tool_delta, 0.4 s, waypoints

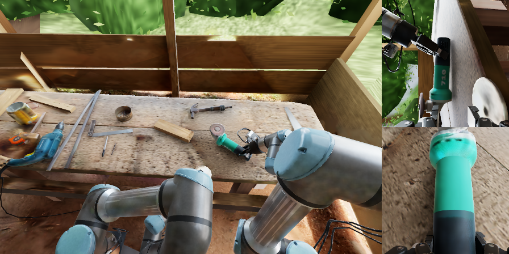R 282 862 538, -39 87 31, 62 0 79, 52. L 41 823 381, 62 20 76, -14 98 -14, 40. Camera 890, 0 77 64, 100 0 0

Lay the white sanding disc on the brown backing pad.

R500500500500500500460 L493538463524497497501
